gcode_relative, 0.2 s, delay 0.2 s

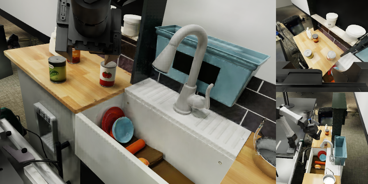R 242 29 248, 47 60 -64, 78 -63 -2, 71. Camera -26 -315 442, 69 50 -52, 65 -74 15

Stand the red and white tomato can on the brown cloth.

G91 G1 X4.5 Y4.1 Z-0.7 A-0.4 B0.1 C-5.7 S70.2
